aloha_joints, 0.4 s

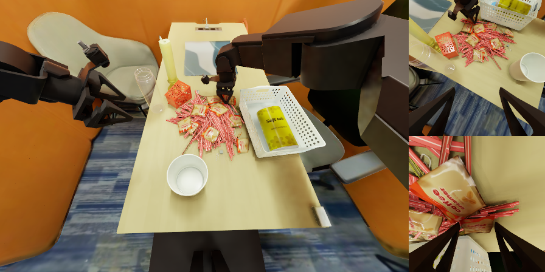R joints -82 4 118 -35 -91 42 74, 677 -97 23, -10 -20 -97, 96 -29 -4, 64. L joints 67 -75 -73 119 82 -18 -50, 464 226 187, 29 -55 -79, -88 -47 1, 81. Torso joints 120. Base. Camera 221 24 443, 51 -2 -86, -2 -100 1
[1.174, -1.304, -1.280, 2.082, 1.432, -0.315, -0.875, 0.81, -1.429, 0.074, 2.056, -0.609, -1.593, 0.725, 1.297, 0.64, 0.120, 0.000, 0.000, 0.000]

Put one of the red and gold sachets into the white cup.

[1.174, -1.304, -1.280, 2.082, 1.432, -0.315, -0.875, 0.82, -1.428, 0.073, 2.056, -0.607, -1.593, 0.728, 1.297, 0.59, 0.120, 0.000, 0.000, 0.000]
